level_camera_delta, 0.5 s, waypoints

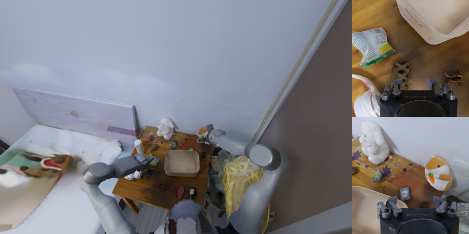R 195 1026 727, -15 84 52, 96 1 26, 80. L -219 1265 557, 15 98 13, 70 -1 -71, 56. Camera 1343, -1 72 69, 100 2 0

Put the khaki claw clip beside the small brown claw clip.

R500500500500500500501 L476513518499507502501
